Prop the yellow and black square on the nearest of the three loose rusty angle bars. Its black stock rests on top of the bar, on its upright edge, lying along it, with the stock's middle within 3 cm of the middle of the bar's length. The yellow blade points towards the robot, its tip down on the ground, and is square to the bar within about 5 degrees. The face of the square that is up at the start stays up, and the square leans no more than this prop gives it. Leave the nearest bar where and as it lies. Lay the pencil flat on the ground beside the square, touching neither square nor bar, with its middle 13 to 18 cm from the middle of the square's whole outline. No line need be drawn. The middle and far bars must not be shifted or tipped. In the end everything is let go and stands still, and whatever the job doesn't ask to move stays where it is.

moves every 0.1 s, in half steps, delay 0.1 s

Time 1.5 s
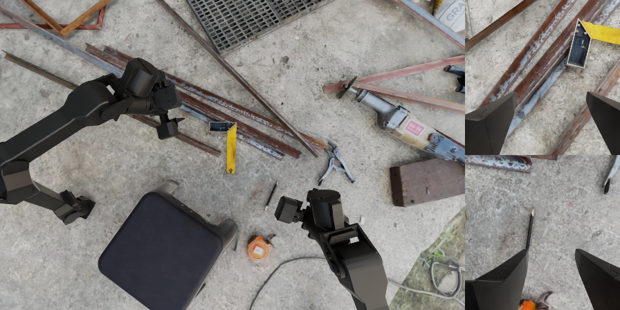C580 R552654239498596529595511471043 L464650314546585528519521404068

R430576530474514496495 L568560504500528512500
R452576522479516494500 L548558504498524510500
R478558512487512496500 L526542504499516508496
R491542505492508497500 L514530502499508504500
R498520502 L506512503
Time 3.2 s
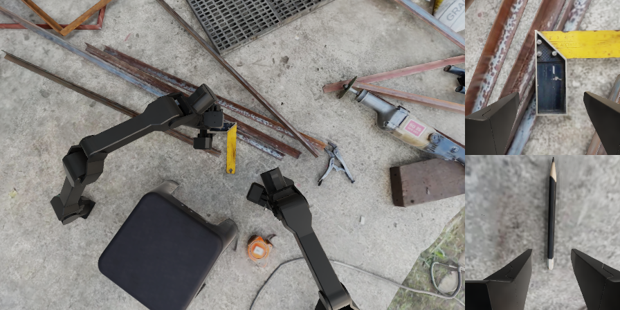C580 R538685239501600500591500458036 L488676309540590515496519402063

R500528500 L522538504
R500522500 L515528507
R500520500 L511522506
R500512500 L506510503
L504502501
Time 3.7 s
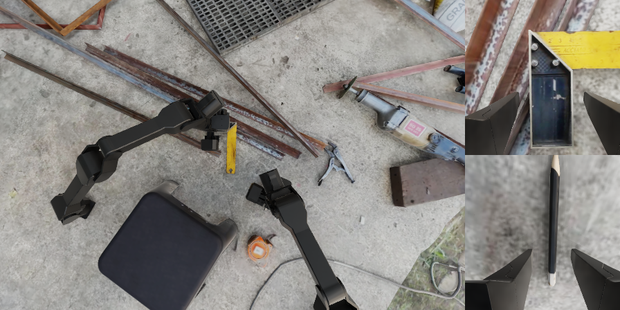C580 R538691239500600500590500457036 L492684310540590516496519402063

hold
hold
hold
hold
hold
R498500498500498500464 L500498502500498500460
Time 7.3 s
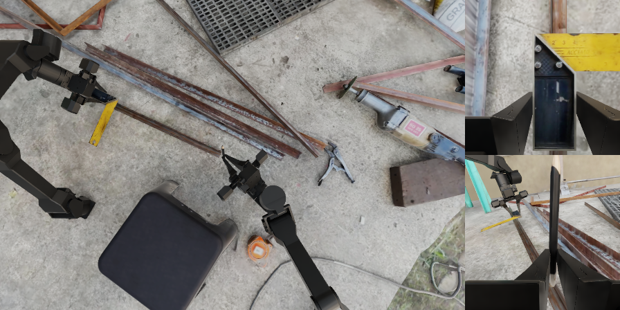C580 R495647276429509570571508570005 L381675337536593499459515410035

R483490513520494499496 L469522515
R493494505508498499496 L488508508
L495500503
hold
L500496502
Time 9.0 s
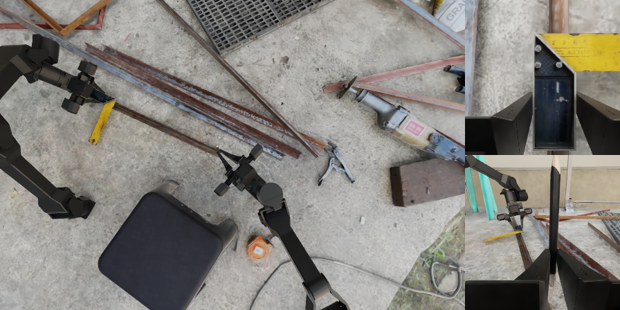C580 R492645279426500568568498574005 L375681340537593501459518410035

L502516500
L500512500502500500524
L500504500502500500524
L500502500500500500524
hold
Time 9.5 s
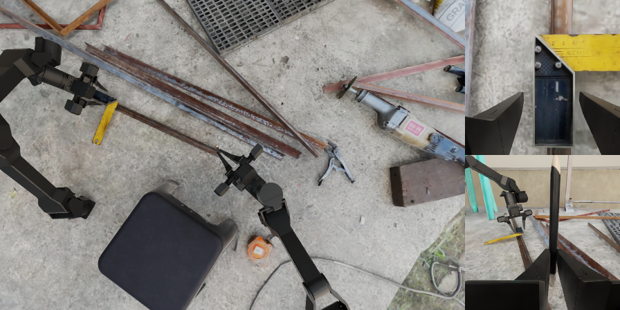C580 R492645279426500568568498574005 L376683340537593503460519410057

hold
hold
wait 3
L498482498
L496466499
L503436492502496500500
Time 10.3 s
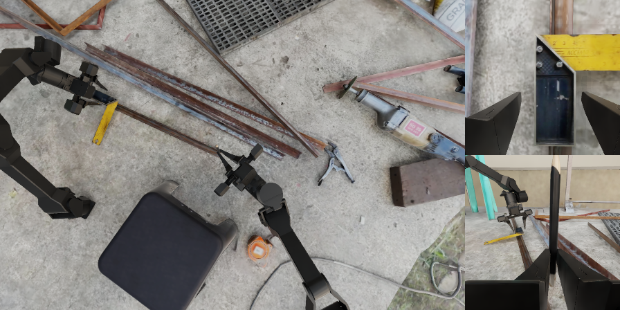C580 R492645279426500568568498574005 L376682340537593503460519410059

L511416486504494501500
L547424465513486498500
L576440446519480495500
L596458436520476487494
L597460434519478483494
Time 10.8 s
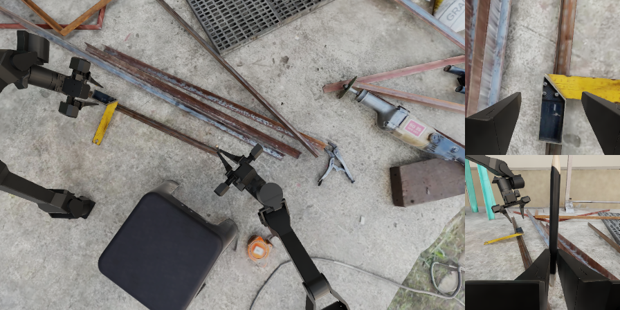C580 R492645279426500568568498574005 L386665332538591516471528409056

L597464432518482477495
L601464432517484472500
L601466432513488470495
L599466430510490465500
L599466430507494461500
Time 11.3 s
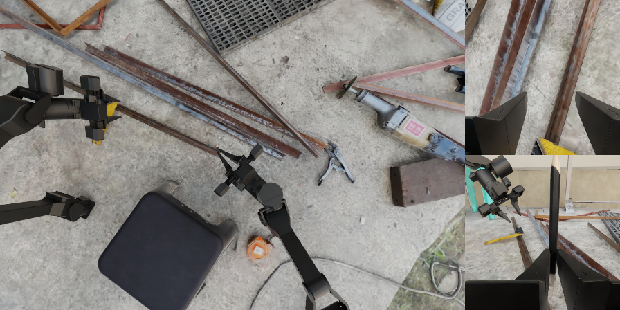C580 R492645279426500568568498574005 L411656315552578535492545411046

L601464430503496458500
L599464430498500455494
L599464430494502454494
L599464430490506454495
L600464428486510451500
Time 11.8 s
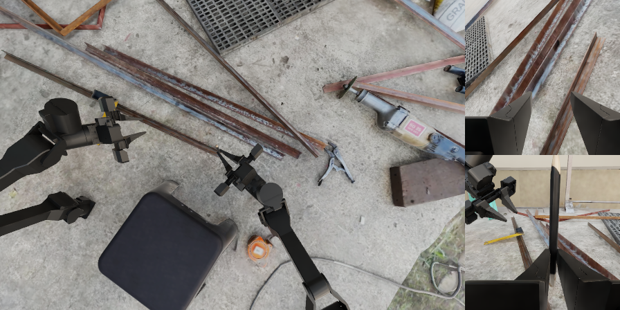C580 R492645279426500568568498574005 L437647298577553536511544411039

L599464430480512450495
L601464430476514451500
L602470438472516452500
L603472445470516452500
L596478464471514458500
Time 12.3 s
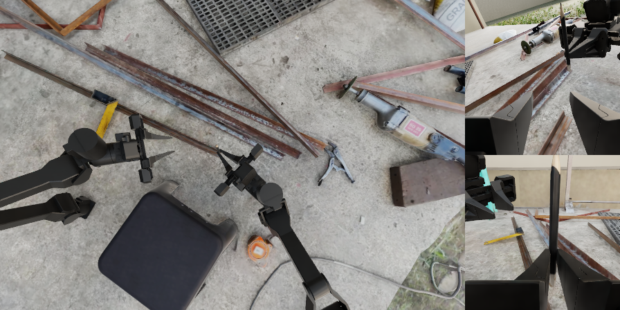C580 R492645279426500568568498574005 L463639281596521520515520403035

L587484479474512465500
L562494494482508477500
L543496499489504484500
L518498501495502493500
L506498501
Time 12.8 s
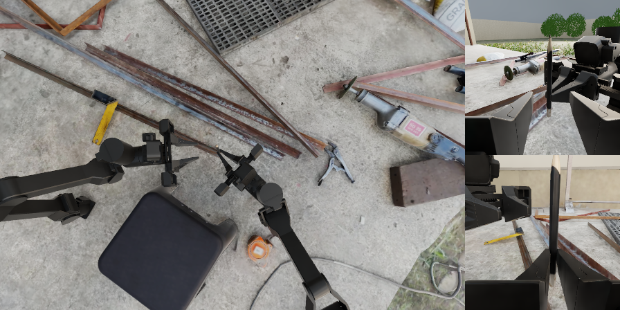C580 R492645279426500568568498574005 L479637277599501511511500401035

hold
hold
L518498501
L536494504
L550492505
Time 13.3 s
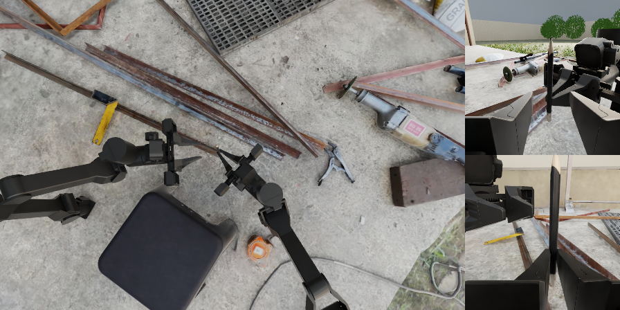C580 R492645279426500568568498574005 L482637278599500510510499401035

L556492506
L548494506500498498500
L536498504
L518500501500500500465
L506500501500500500465
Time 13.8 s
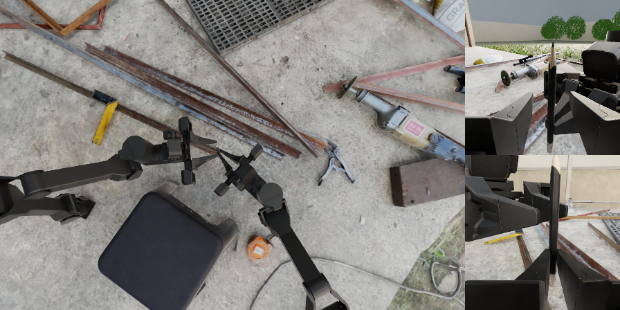C580 R492645279426500568568498574005 L493635279599500511511500401028

L500500500500500500480
hold
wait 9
R500500500500500500526
R500500500500500500526
R498500498500500500521
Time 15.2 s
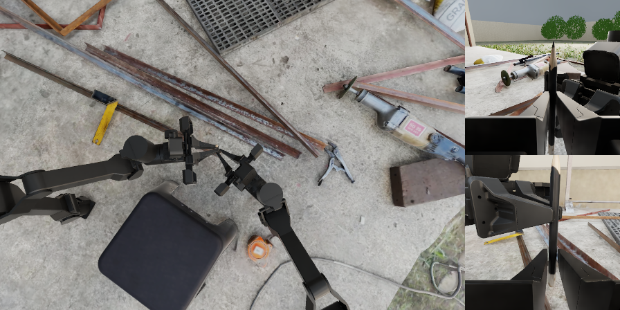C580 R492645279426500568568499574019 L493636279599500511511500401005

hold
R512498490 L482502499
R522498479 L464502498
R536496466 L433512501494494509496
R548496460500502502500 L412520505489490518496
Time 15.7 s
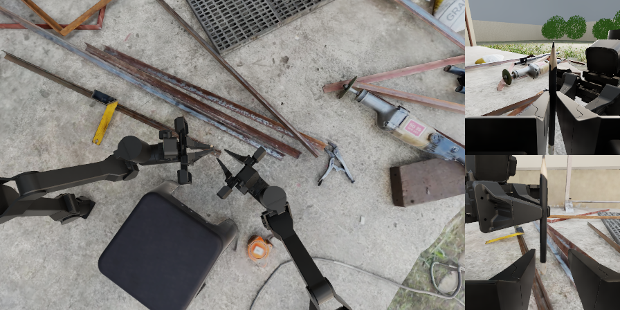C580 R494645277426500568568499574030 L490636279599500511511500401005

R550496456500504500500 L393538518478480535496
R548496456 L387550529469472547496
R534496465 L383556532466466553496
R526498476 L383556532468464553496
R514500488 L383554532469464551496
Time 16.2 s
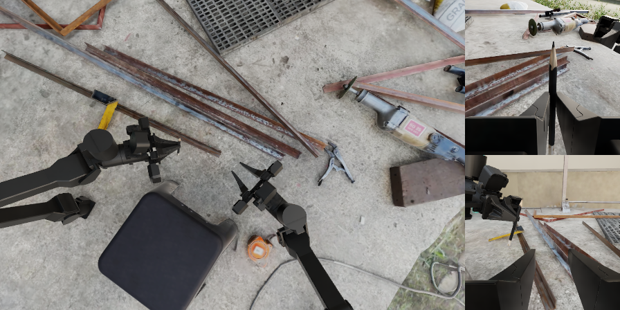C580 R506643266428500569569499572030 L461646284588539527535486407004

R505500497 L383554532467464551496
L383554531467464551496
L383552531467464551496
L385550529465464551496
L385552529463462548496
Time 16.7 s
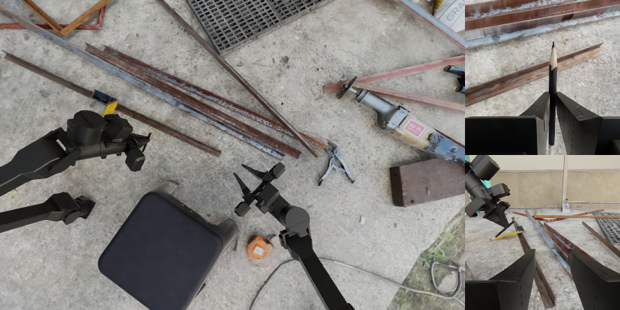C580 R507642265428500569569499572030 L431659292551580532568486428004

L388558527461462548496
L390562528462464546496
L413570520465472539496
L433580515468478531496
L462582508474488520496
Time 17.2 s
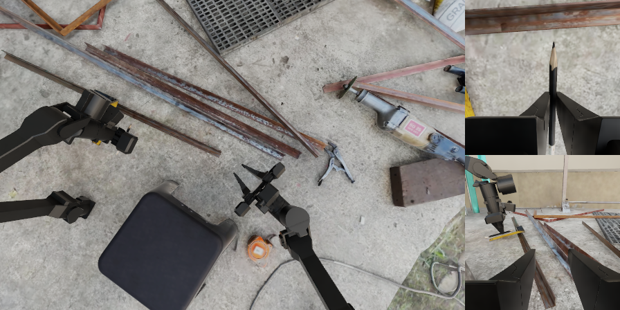C580 R507642265428500569569499572030 L406672297511598515588497452004

L477578504481492515496
L492558501488498508496
L496540501495500503496
L500526502
L500522500
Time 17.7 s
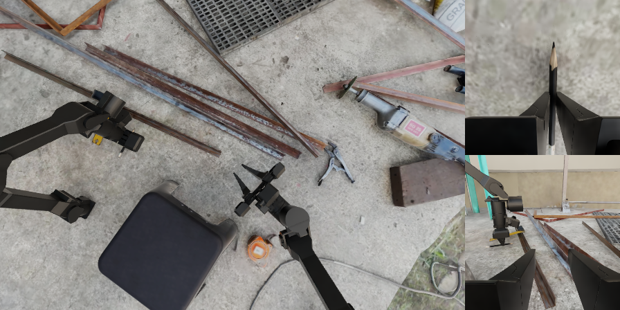C580 R507642265428500569569499572030 L401689298499600501591501458004

L500514500498500500520
L500506500498500500520
L500502500500500500518
hold
hold
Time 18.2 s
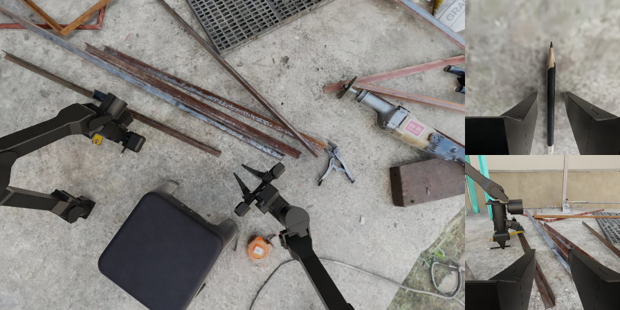C580 R507642265428500569569499572030 L401692298499600500591501458025

hold
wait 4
L500482500
L500466500
L496436501507500497500
L489416502511500494500
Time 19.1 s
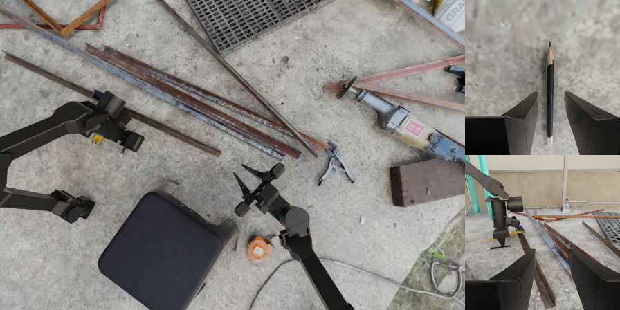C580 R507642265428500569569499572030 L401688298499600500591501458025

L479398506520500489500
L470388507524500488500
L472400507524500488500
L477416506522500490500
L485444504515500495500
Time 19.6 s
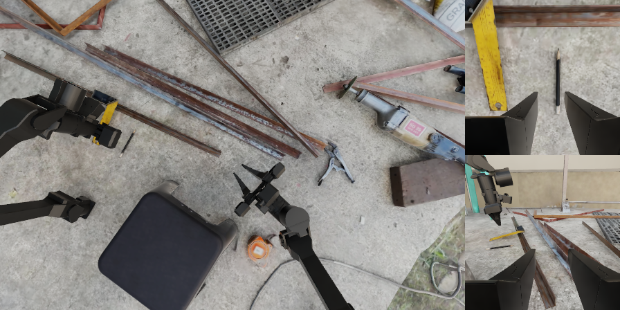C580 R507642265428500569569499572030 L395663300508598517591500458025

L489462502511498496500
L496482501
L498492502
hold
hold
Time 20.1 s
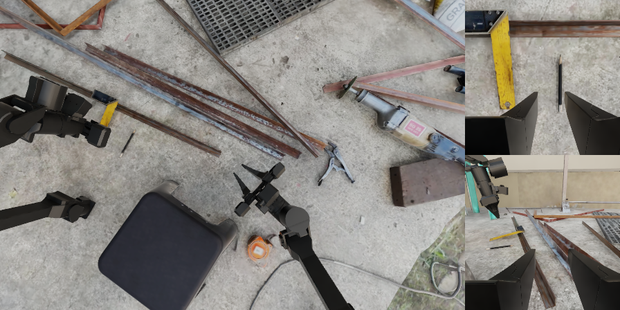C580 R507642265428500569569499572030 L393657300510597524591500459025

hold
hold
hold
hold
hold
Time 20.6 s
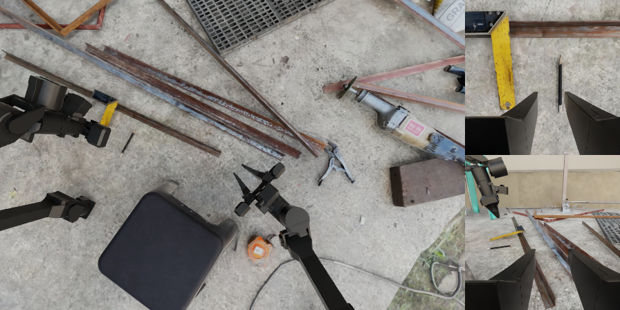C580 R507642265428500569569499572030 L393656300510597524591500459025

hold
hold
hold
hold
hold
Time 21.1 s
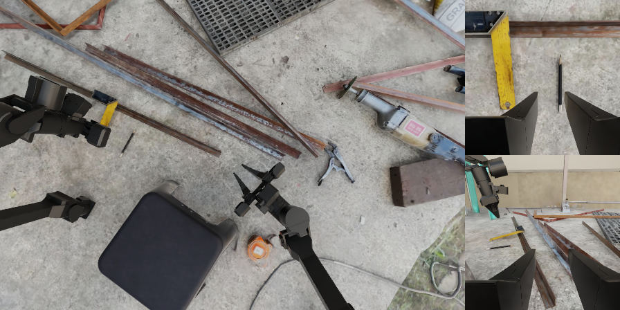C580 R507642265428500569569499572030 L393656300510597524591500459025

done
